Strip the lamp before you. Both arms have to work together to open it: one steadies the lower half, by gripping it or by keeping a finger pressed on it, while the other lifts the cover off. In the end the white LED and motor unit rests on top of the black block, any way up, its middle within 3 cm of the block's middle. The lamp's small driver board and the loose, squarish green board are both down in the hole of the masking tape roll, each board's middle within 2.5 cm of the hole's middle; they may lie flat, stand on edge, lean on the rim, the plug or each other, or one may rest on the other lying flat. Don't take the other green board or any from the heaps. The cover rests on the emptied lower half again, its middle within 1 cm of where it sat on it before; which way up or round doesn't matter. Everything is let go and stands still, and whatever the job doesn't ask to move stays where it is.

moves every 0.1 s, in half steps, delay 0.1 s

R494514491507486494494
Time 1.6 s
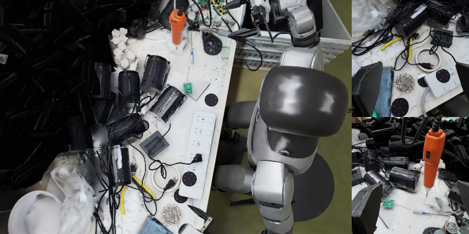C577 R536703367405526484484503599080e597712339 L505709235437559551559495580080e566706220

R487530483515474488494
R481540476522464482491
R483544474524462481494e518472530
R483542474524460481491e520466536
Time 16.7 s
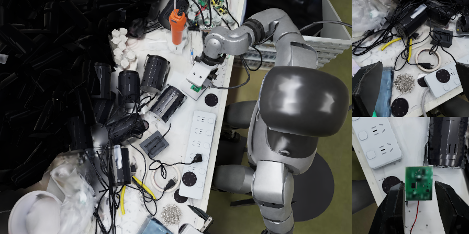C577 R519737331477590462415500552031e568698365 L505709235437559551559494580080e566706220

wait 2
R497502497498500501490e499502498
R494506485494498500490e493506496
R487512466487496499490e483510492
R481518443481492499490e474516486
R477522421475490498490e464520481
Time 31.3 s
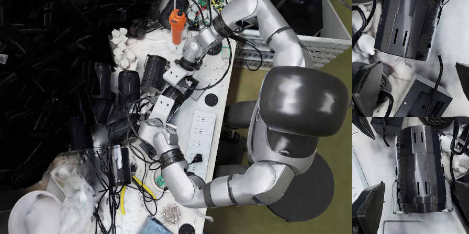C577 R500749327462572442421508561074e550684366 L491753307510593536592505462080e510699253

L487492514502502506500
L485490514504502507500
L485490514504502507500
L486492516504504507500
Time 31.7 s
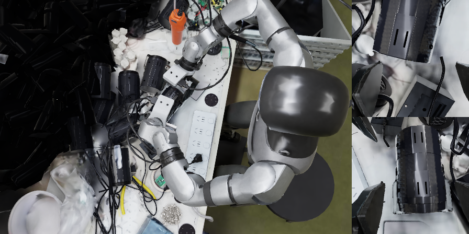C577 R499749327462572442421508561074e550684366 L491754307510593536592504462080e511699254

L488492516503504505500
L488492516502504506500
L488492516502502506500
L488492516502502506500
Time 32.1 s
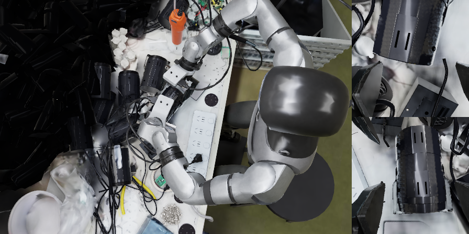C577 R499749327462572442421508561074e550684366 L491756308511593536592504461080e511700255

L485488514504502507500
L487484512504502507500
L487482512504502507500
L489484511503502505500
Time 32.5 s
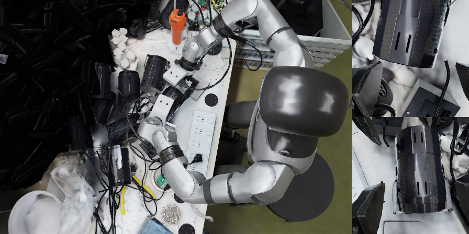C577 R499749327462572442421508561074e550684366 L490756308510593536592505461080e511700256

L489484513503502505500
L490486511
L492490508
L495494505
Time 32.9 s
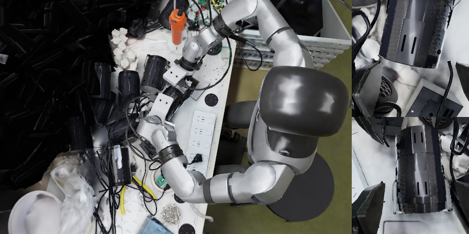C577 R499749327462572442421508561074e550684366 L489754310509593537592507461080e511699256

L499496502
hold
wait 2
R501508502498502501500 L497504503
R501514504 L496510507500498500500
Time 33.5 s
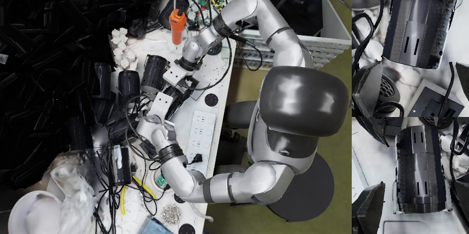C577 R499749326462572442421508561074e550684366 L489754310509592537592507461080e511699257

R502520506497502503500 L494514508499496498500
R503520505 L494514508
R503518503 L493512506498496499500
R501516502 L495512505
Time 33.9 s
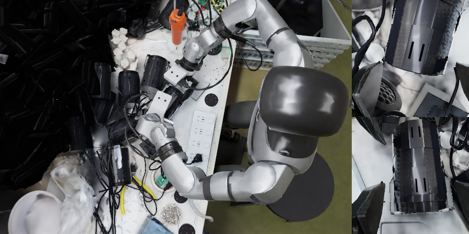C577 R499752327460571441422508562074e550686365 L488756312509592537592506462080e511700259

R502516501 L497512503
R504514501 L499514502
R504514501 L501514502
R506514498 L502514501
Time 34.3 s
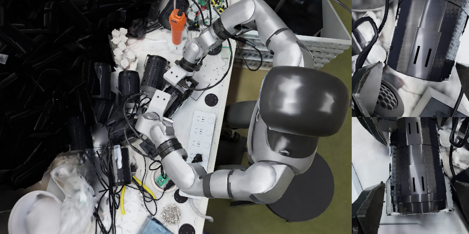C577 R499754328460570441422508562074e550688365 L488757313508593537593506463080e511700261

R506514498 L502514499
R506512500 L504514499
R506512500 L504516499
R506512500 L506516498
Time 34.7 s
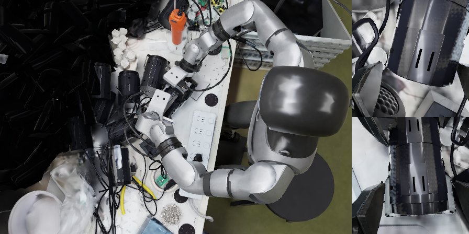C577 R499755328460570441422508562074e549689364 L488759313508592537593507463080e512701262

R506512498 L506514498
R506512500 L504514499
R506512500 L504514499
R508514500 L503516497
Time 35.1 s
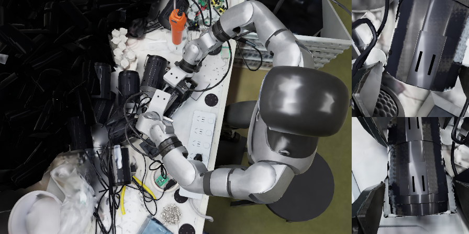C577 R499756328460570441422508563074e549690364 L488760314508592537593507463080e512701263

R508514498 L503514497
R506514500 L506516498
R506512500 L506514498
R506510500 L506512498
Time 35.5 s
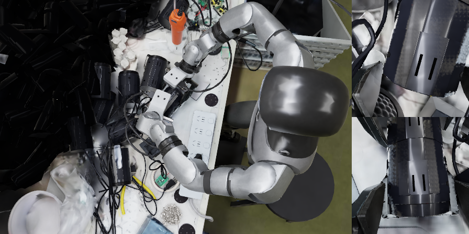C577 R499757328460570441422508563074e549690363 L488761314508592537593507463080e512701264

R508508500 L503510497
R508508500 L505508497
R508506498 L505508497
R508506500 L505506497
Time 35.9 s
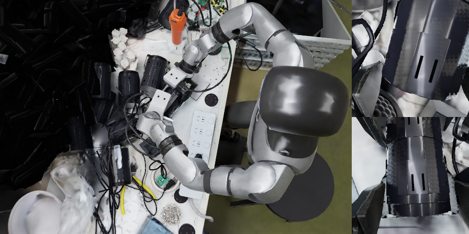C577 R499757328460570441422508562074e549691363 L488762314508593537593506463080e513702264

R506506498 L503506497
R506504498 L502504499500500500491
R504502499 L502502499500500500491
L500500500500500500494
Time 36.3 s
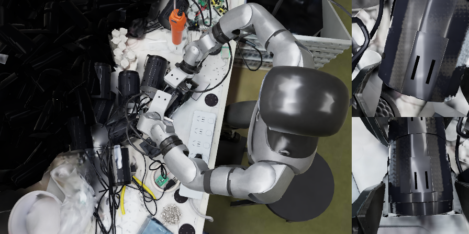C577 R500758327461571441422508562074e549691363 L488762314508593537593506463073e513702264

hold
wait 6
R499502502
R497502503
R497502503500500500483
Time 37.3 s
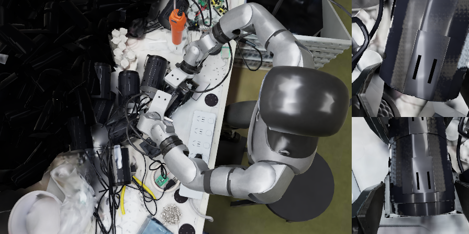C577 R500758328461571442422508562074e549691363 L488762314508593537593506463073e513702264

R496502499498500501483
R495500497498500501489
R497500497498500501490
R499492496498500501490
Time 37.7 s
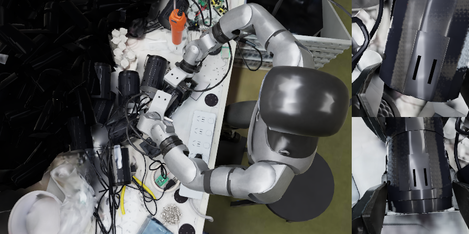C577 R499758328461571441422508562069e549691363 L488762314508593537593506463073e513702264

R499486496
R499478496
R497472495
R494478493
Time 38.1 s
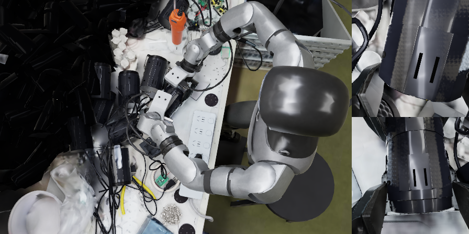C577 R500756328461571442422508562069e550690364 L489762314509593537593506463073e513702264

R494486493
R493492496
R493492496
R493492496
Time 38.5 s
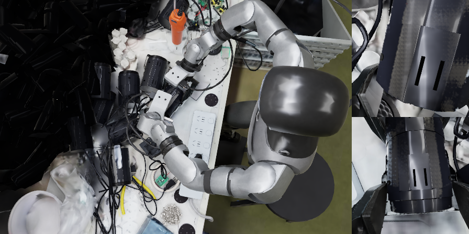C577 R500756328461571442422508562069e550689364 L489762314509593537593506463073e513702264

R493492496
R493492496
R495494497
R498498499
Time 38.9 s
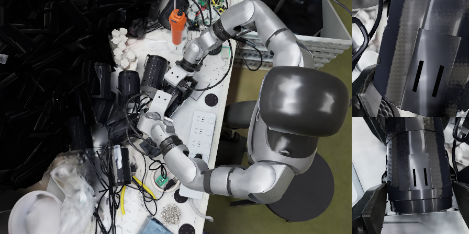C577 R500755328461571441422509562069e550688365 L488762314508593537593506463073e513702264

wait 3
R506496509
R513492517
R519488526
R516494523
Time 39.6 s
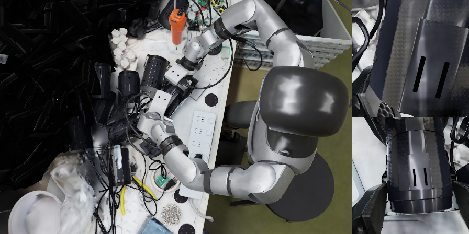C577 R500753330460570441422508562069e551687365 L488762314508593537593507463073e513702264

R518496520
R524496519
R528494528
R522498519
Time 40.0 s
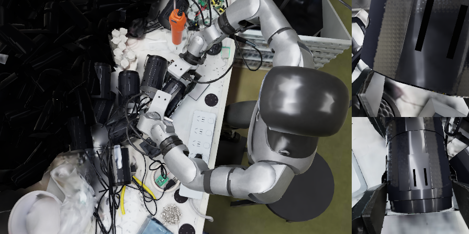C577 R503751334459570441422508563069e553685367 L488762314508593537593507463073e513702264

R522498519
R525498522
R529496530
R524500521
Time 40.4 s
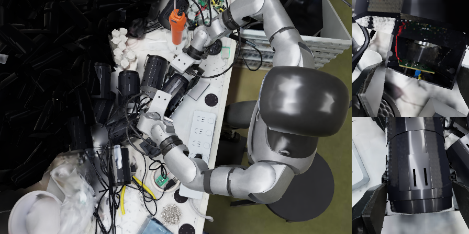C577 R505750337459569441422508563069e556684368 L488762314508593537593507463073e513702264

R525498518 L500500500500500500507
R528496521 L500500500500500500507
R530494529 L500500500500500500505
R524498521
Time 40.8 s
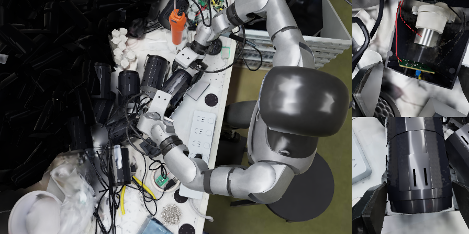C577 R508748340459569441422508562069e559681370 L488762314508593537593507463079e513702264

R528490520 L499486498
R536482526 L499474498
R541474530 L505460503502504501500
R540472527 L509456510504508501500
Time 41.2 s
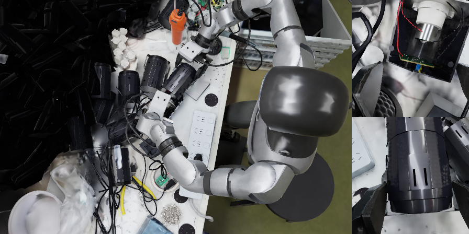C577 R511744345459570441422507562069e562678371 L488759313508593536593507463079e512701263

R540472525 L516456521506520500500
R540472527 L522460529510528499500
R540470527 L526462535511534501460
R539470529 L528464534511538501460
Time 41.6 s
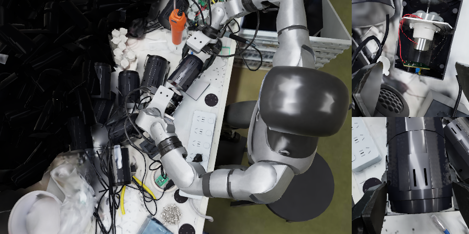C577 R516737349459570441422507562069e567672372 L491752317512591539587509451067e510699262

R530484519 L518474522506526500471
R519496509 L512488513504514501490
R513506503 L503498503
R512506505
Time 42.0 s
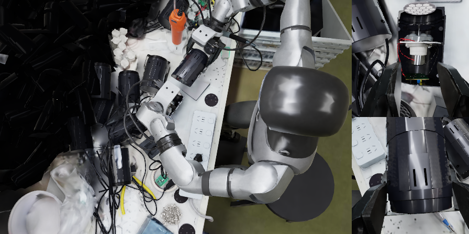C577 R518734350460569440421507561069e569670372 L493749319516590539581511442038e510697263

R512506507
R512506507
R508506506
R505504505
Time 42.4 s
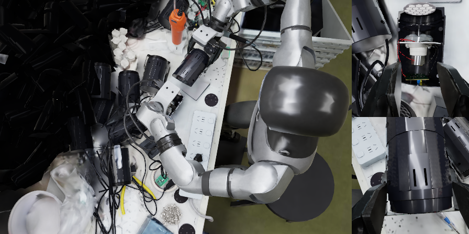C577 R519735351460570440422508562069e569669372 L493749320516590540581511442038e510697263

R503504503
hold
hold
hold
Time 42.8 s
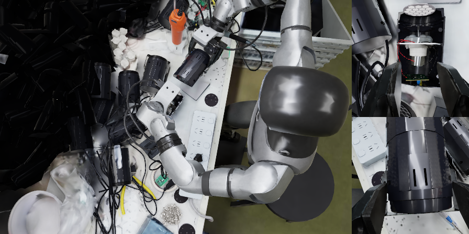C577 R520735351461570440422509562069e570669372 L493749320516590540581511442038e510698263

hold
L501512502
L502524506
L497532505500500500500
L496528501
L495530497
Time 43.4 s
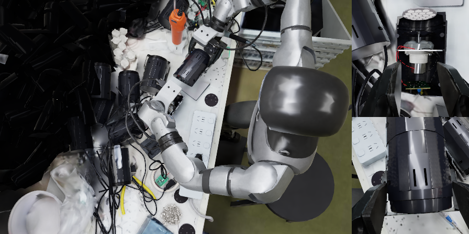C577 R520735351461570440422509562069e569669372 L494753322517590541580511441038e511699265

L498534499496502501500
L498538501
L498530501
L498528499
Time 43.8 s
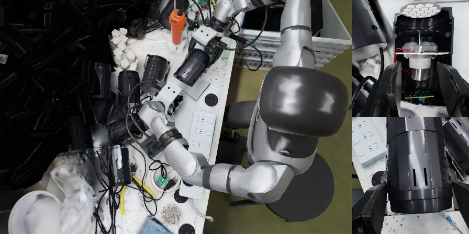C577 R520735351461570440422509562069e569670372 L494758323518590541579511440038e513700269

L497528495
L496522493
L498512494
L498506494
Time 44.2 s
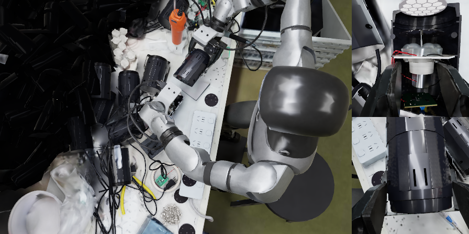C577 R520735351461570440422509562069e569670372 L494760323518590541580511440038e514701271

L498506492
L498506494498500501472
L498506494498500501472
L498504494498500501483
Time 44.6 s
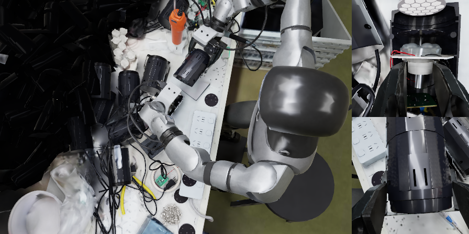C577 R520735351461570440422509562069e569670372 L494761323518590540579511440024e514701271

L498504494498500501487
L499504496498498501487
L499504496498498501487
L499494496
L499486496
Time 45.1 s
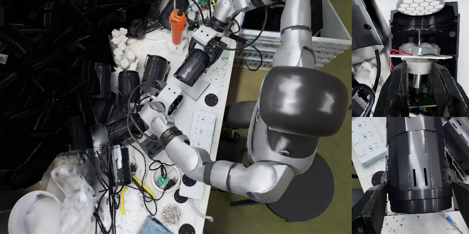C577 R520735351461570440422509562069e569670372 L494761323517590540579511440024e513700270

L499464498
L505444505
L505424511
L506414515505502497490
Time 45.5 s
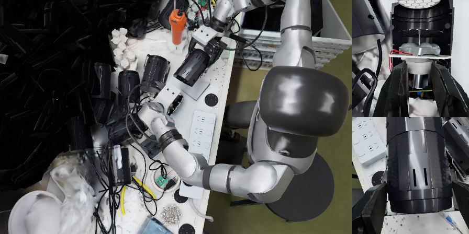C577 R520735351461570440422509562069e569670372 L492755320515592537580511441024e511699267

L508438514505502497490
L507466513505502497490
L507484511505502497490
L503486510
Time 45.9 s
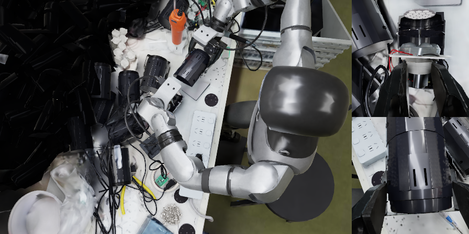C577 R520735351461570440422509562069e569670372 L493749321516591537580510440024e510697265

L503486510
L501486510
L502488508
L502492506
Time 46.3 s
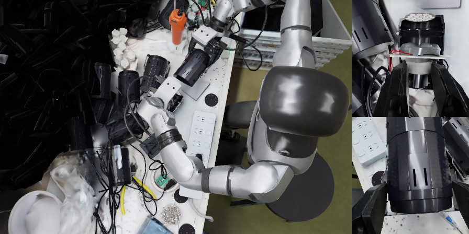C577 R520735351461570440422509562069e569670372 L493747322517591539580511441024e510696265

L501496502
hold
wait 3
L497500488
L494500477502500499490
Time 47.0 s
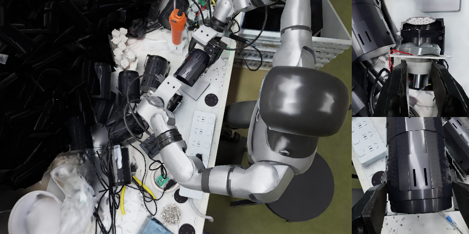C577 R520735351461570440422509562069e569670372 L493747322517590539580511440024e509696264

L494500469
L498500469503504497490
L499498471503504497490
L499500471505504497490
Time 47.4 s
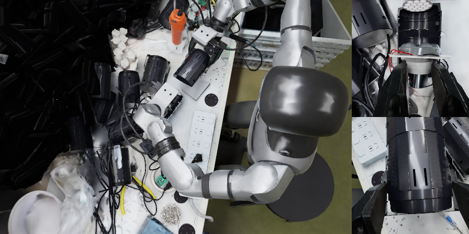C577 R520735351461570440422509562069e569670372 L491747316517590540580511441024e509696259

L500500477
L500500477
L500498475503502497490
L498500469
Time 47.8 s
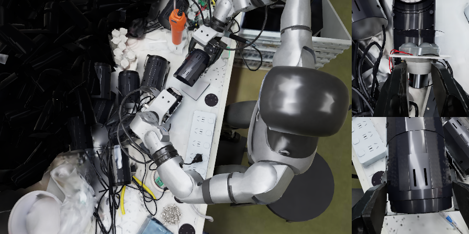C577 R520735351461570440422509562069e569670372 L490746311519589541579511440024e509696255

L499498471505502497490
L499498471505502497490
L497498472505502497490
L498500476
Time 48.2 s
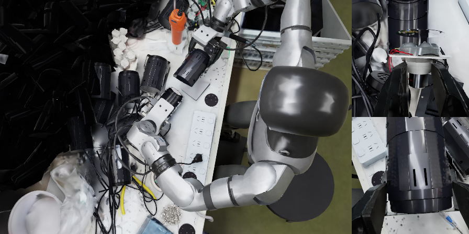C577 R520735351461570440422509562069e569670372 L489746305520588543579511440024e510696250

L498500476
L496502470503500497490
L493500467
L493500467503502497490
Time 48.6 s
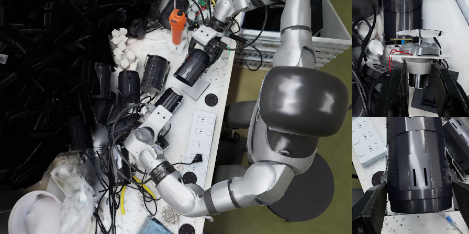C577 R520735351461570440422509562069e569670372 L488746300521587544579512439024e510696247

L494500469503502497490
L495502466
L497502472503500495490
L495504472
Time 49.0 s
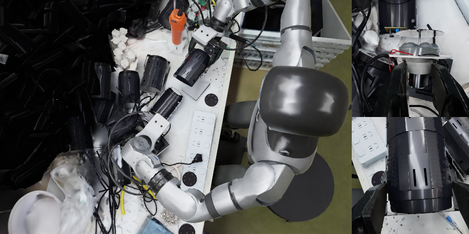C577 R520735351461570440422509562069e569670372 L487746295523587545578512438024e511696244

L494506470505500497490
L493510465
L495510464
L495510466503500495490
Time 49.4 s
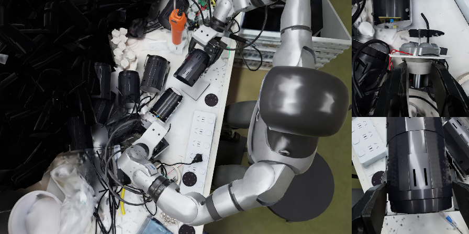C577 R520735351461570440422509562069e569670372 L485747290523585546578512438024e511696243

L497508474
L498518484
L502528493
L503536495
